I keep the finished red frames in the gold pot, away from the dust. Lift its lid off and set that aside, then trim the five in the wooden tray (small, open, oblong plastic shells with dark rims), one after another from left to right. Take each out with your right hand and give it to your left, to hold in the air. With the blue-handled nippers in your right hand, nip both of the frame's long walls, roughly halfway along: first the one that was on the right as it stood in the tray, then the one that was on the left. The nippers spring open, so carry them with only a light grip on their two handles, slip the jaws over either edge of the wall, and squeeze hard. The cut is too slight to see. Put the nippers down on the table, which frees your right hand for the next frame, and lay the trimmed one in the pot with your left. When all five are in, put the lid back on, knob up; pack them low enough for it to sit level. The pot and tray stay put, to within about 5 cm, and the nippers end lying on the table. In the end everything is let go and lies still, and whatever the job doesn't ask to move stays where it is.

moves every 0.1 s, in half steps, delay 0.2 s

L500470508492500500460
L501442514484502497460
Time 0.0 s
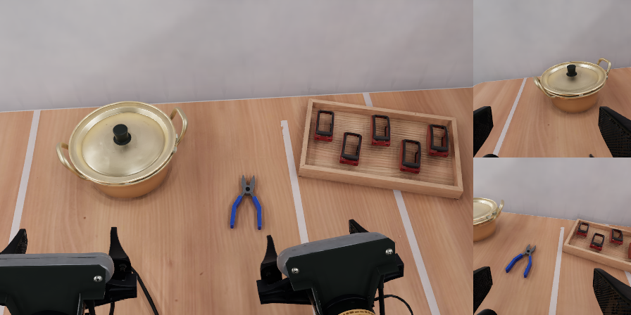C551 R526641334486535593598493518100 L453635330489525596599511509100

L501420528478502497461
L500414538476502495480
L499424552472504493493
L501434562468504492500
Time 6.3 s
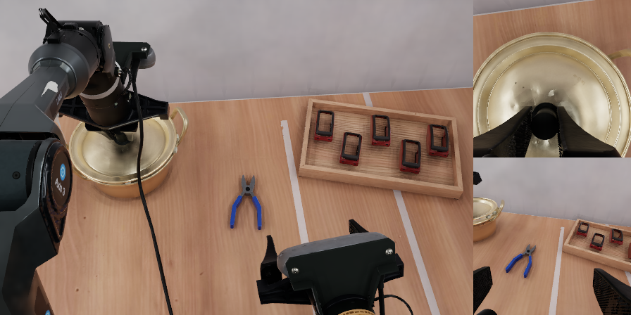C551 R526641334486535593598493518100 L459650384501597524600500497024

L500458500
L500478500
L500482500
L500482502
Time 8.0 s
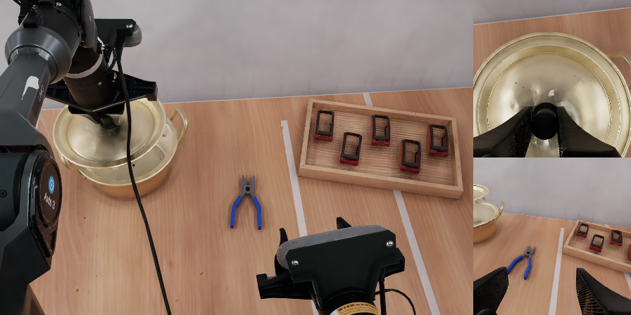C551 R525636335486536592598494518054 L453641380499597525600500501024

R494448532488498499500 L430508452502494502500
R496452538488500499500 L432508453502494502500
R496456542486502499500 L430508452502494504500
R500458546486502499500 L432508453502494504500
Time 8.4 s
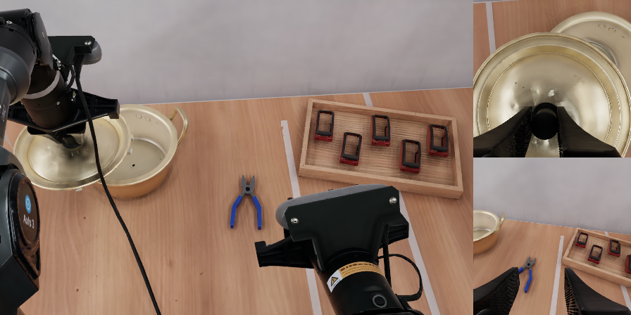C551 R524627340485541590598494519045 L441641371497597525600501505024

R503462556484506501500 L432508453502494504500
R507464564482508501500 L430508452500492502500
R509468571482510503500 L432510453500492502500
R516478577480512503500 L434518455500494502500
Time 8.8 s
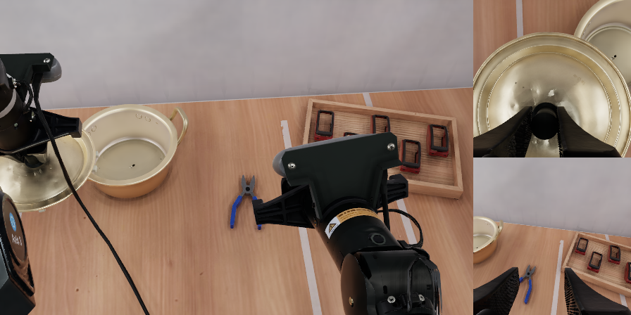C551 R524621349486549586598496518045 L430641363495597525599503510024

R522488583478516503500 L438528455500494502500
R524494585478516503500 L440534457502494502500
R528506585478518505500 L457556470
R532516584478518503500 L477574485
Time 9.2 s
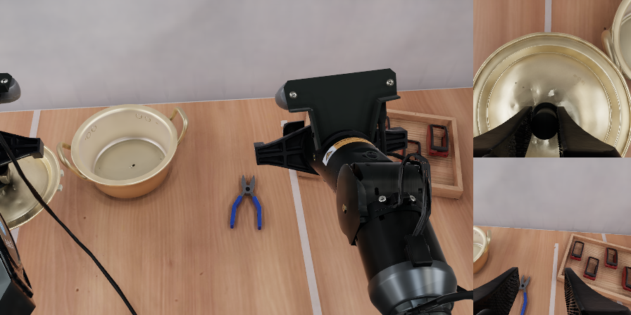C551 R526618362491558581599500511045 L419643355493597524599503514024

R534524584476520503500 L488586493
R534532580478520503500 L494596500
R536538576478518503500 L496600502
R536544572478518503500 L498600502
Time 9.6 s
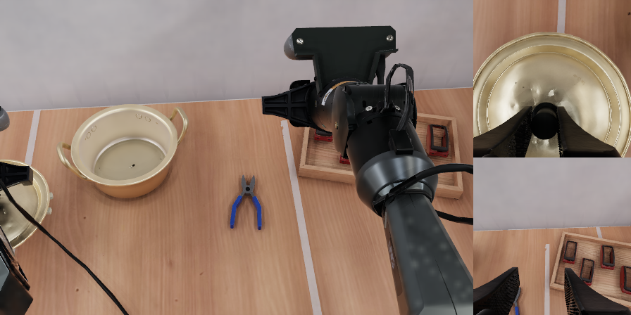C551 R530621375497568573600503501045 L416654352492596526599504515024

R535550568478516503500 L500578500
R533556564478516503500 L500556500
R533560560478516501500 L500540500
R531566556478514501500 L500528500
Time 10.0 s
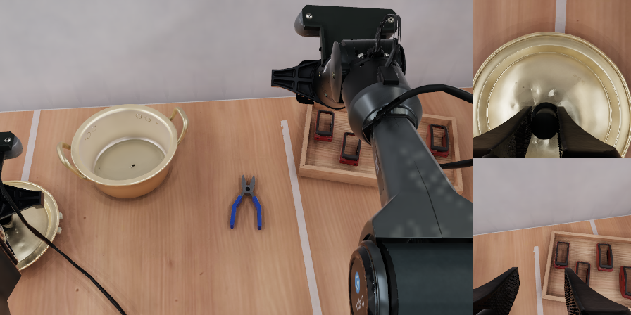C551 R535630387502577564600505492045 L416666352492596526599504514024

R529570552478512501500 L502522496
R528568545478510501500 L502518496
R520550531484508499500 L502518494
R517542523488506499500 L502516496
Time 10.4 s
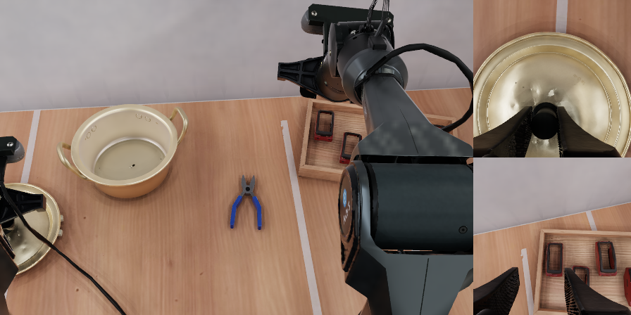C551 R538641395505584554599504485045 L415667353492596527599504514024

R513538519490504500500 L502516496
R513538517490502500500 L502514496
R511534515490502498500 L502508496
R511528513492502498500 L502504498
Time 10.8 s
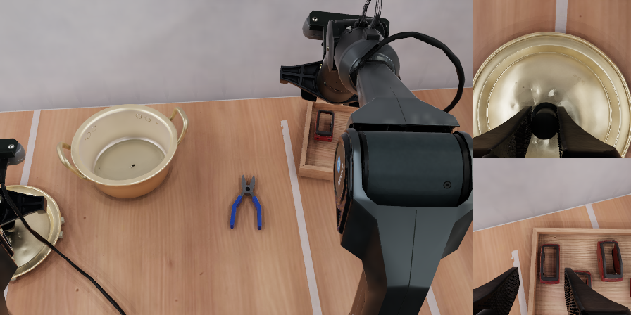C551 R540648399505587548598504483045 L415668353492596526599504515024

R509522510492502500500 L502504498
R510518508494502500500
R510518508494502500500
R508518506494504500500
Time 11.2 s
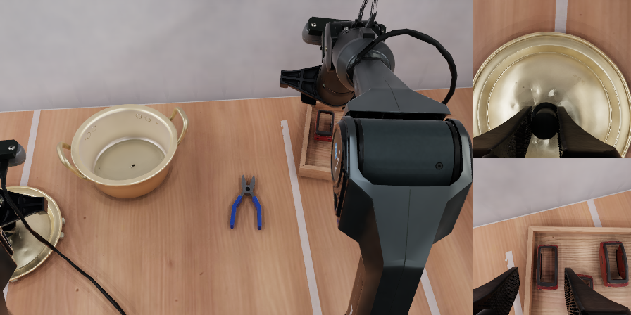C551 R540652400506589545598503482045 L415669353492596526599504515024

R508518506494504500500
R508512504
R508506504
R508502502
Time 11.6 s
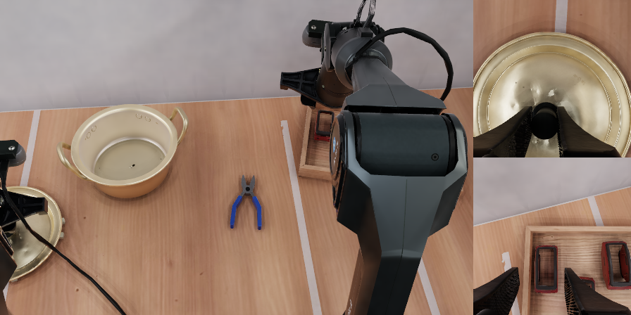C551 R540655401506590543598503481045 L415669353492596526599504515024

R506502502
R506502502
R508502500
R506502500
R504502500
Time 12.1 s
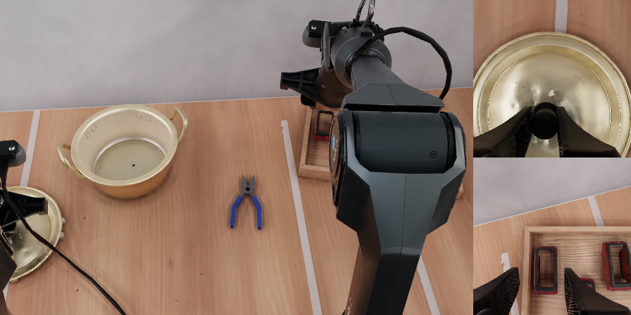C551 R541655401506590543598502481045 L415669353492596526599504515024

hold
hold
hold
hold
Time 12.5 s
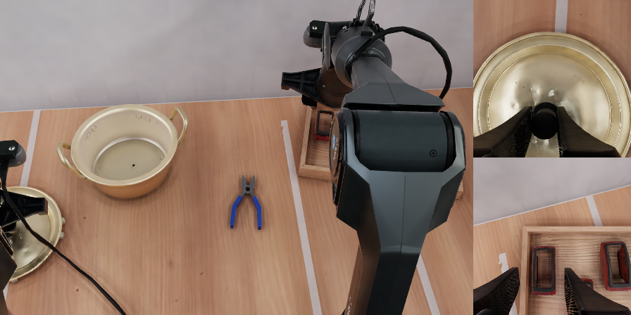C551 R541655401507590542598502481045 L415669353492596526599504515024

R500514502500498500500 L500500500498500500540
R498528506 L500500500498500500540
R498536508500496500500 L500468500500500502540
R498538508 L500434502502500500526
R498538506 L498408506502500502513
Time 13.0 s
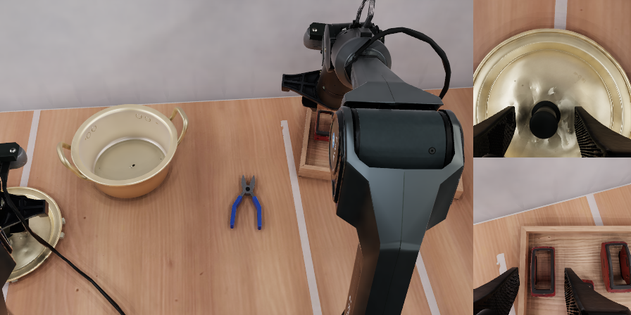C551 R541658402507591542598502481045 L416670352492597525599504515069

R498528504 L496418510
R498528502 L513424513506508502500
R498528502 L533424518510516500500
R500528502 L545422520510522498500
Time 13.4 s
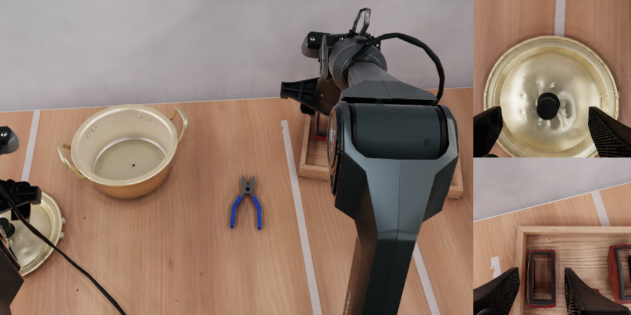C551 R541662403506591542598502481045 L416659351493597524599504514081

R500524502 L561430527514530497500
R500520500 L575440530516536495500
R498514500 L565456527514530497500
R498510498 L569458527514532495500
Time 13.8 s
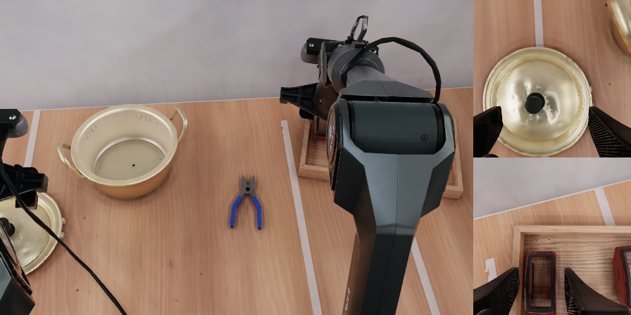C551 R541665404506591542598502481045 L424651353499596528600501500081

R498508498 L577458528516536495500
R498506498 L567462523514532495500
R498506498502498500494 L571462524516534495500
R498506498500498500494 L579462524516536495500
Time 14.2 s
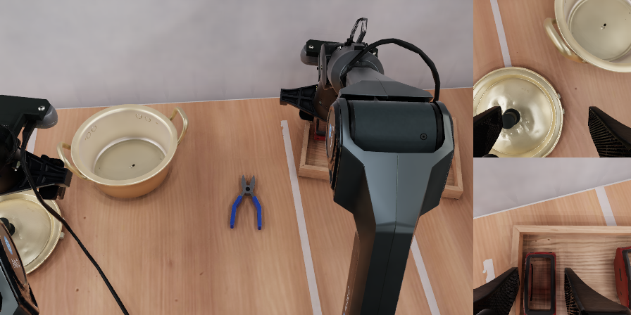C551 R541666404506591542598502482045 L435647357508594533598499481081

R498506498500498500488 L567466521514530495500
R498472496502496502488 L563470519512528495500
R496442494502496504488 L561472519512528495500
R494416492502498506488 L567470521514530495500
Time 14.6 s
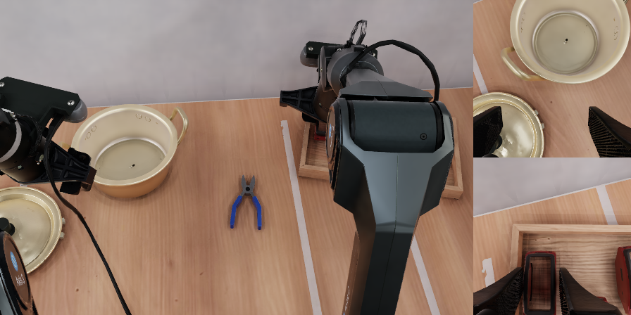C551 R541667403506591542599501483030 L444645359516592535594497466081

R494424496502500506488 L553472519512524497500
R483434485507496518494 L561472521514528495500
R473448471510492533494 L575470524516534495500
R475462471508492530494 L565472523516530495500
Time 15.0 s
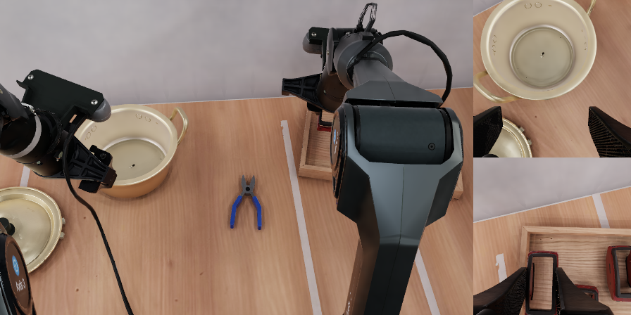C551 R541657402502590543599505484028 L453644361523591536588496453081

R472468469508490532504 L573474524516532495500
R466470464510488537500 L579476526516536493500
R470474468508490530500 L567478525514530495500
R468470466510490535500 L571478528514532493500
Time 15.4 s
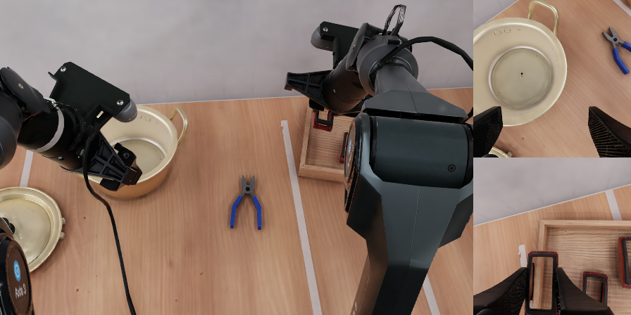C551 R537653397484587547597523489029 L464642363532588536578497437081

R464468462510488539500 L579478528514534493500
R470472468510488533500 L565478525514530493500
R466468468510488535500 L571478526514532493500
R462466464512486539500 L579478526516536493500
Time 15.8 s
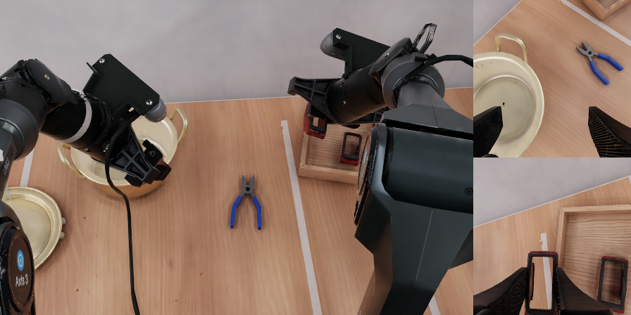C551 R534650392467580549591541494029 L474641365541585533565498424081

R467470470510488533500 L569480521514530493500
R464468466512488535500 L573480522514532493500
R460464462512486539500 L581478526514534491500
R466466468512488533500 L569478523512528493500
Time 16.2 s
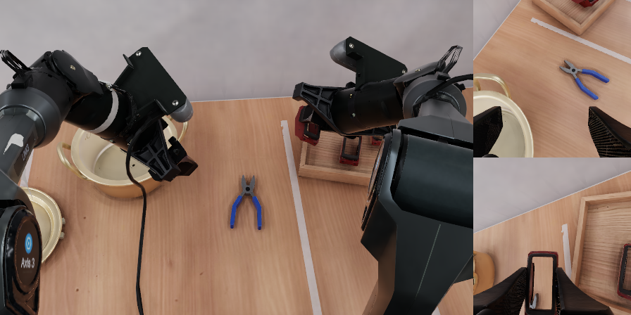C551 R530648387452571551583556500029 L484641368549582530551501414081

R464464466512488537500 L573478522514532491500
R462462464514486539500 L581478520514536491500
R467464470512488533500 L569478515512530493500
R477470483511492521500 L571478516510532493500
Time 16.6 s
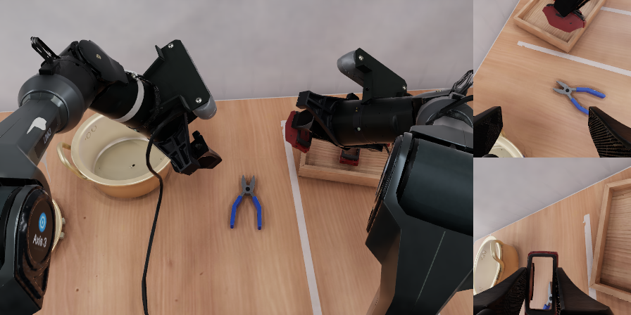C551 R526645381438559551571570506029 L494640372556579526536505407081

R484476493507496512500 L569478513510530491500
R490480498506496508500 L569478513510530491500
R490482498506496506500 L552480509508522492500
R490482498504496506500 L546480506506518494500
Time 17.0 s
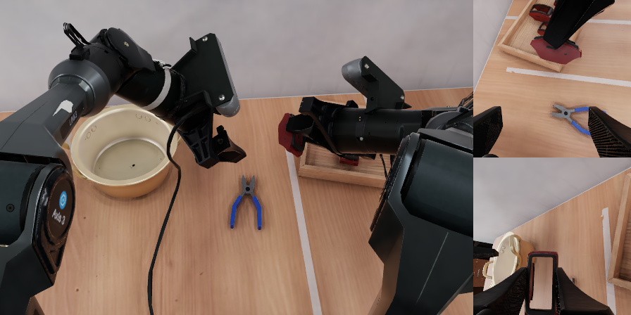C551 R524643379433553551566574510029 L504640374562576519520508402081

R490482498504498506500 L542480506506518494500
R492486498 L542478506506518492500
R496490500 L538480504506516492500
R498494500 L536480504506514494500
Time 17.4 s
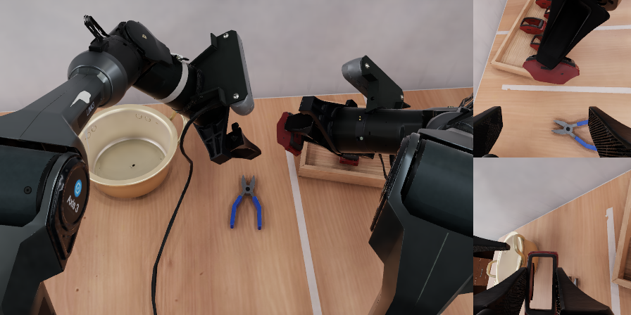C551 R523642379431551551564576511029 L509640375564575515512510401081

L534480504506512494500
L532480504504512494500
L530480503504512494500
L528480501504510494500
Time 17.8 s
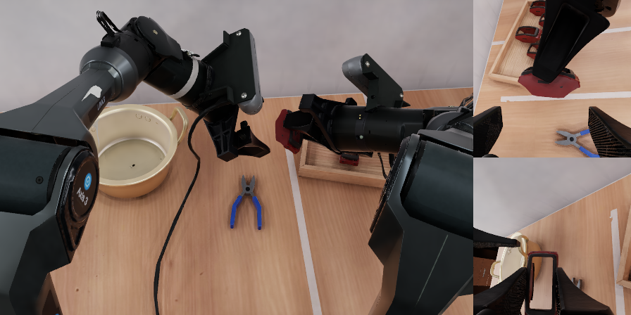C551 R523641379431550551564576512029 L512640376565574513506512401081

L522480499504506494500
L518480499504504494500
L514480501502504494500
L514480501502504496500
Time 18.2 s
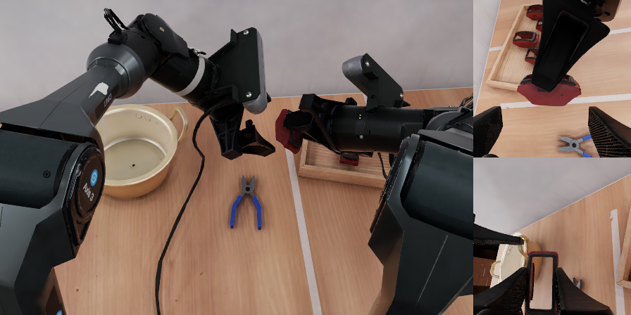C551 R523641379431550551564576512029 L514640376566574512503513401081

L514480501
L510484498
L506490498
L504494498
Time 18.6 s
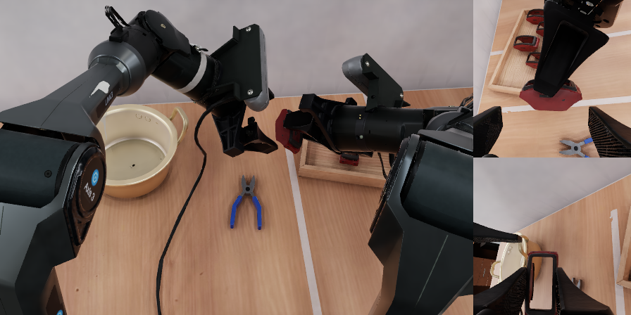C551 R523641379431550551564576512029 L515638377567573511502513401081

L502496500
hold
hold
hold
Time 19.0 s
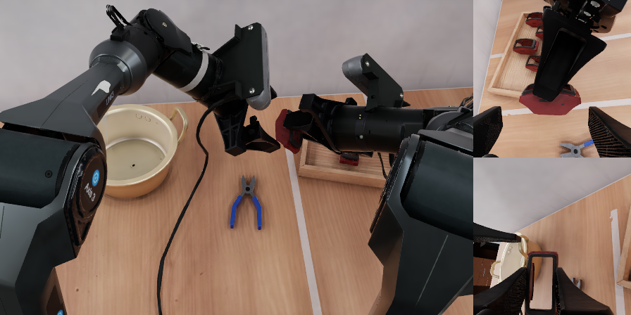C551 R523641379431550552564576512029 L516638376568573511502513401081

L516510499502500500500
L532522498504504500500
L536526500
L532532502504502502500
L518530505
L510524504
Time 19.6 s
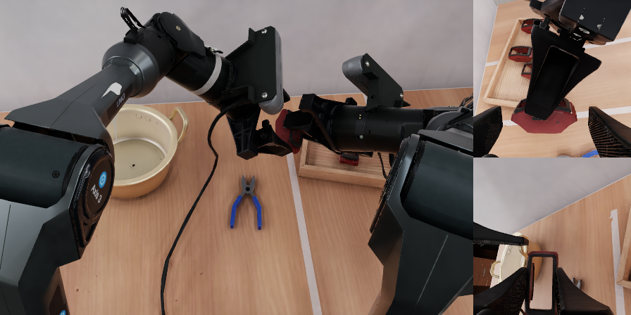C551 R523641379431550552564576512029 L522639375569572509498514401081

L502518504
L498516504
L498514504502500502494
L498514504502500502494
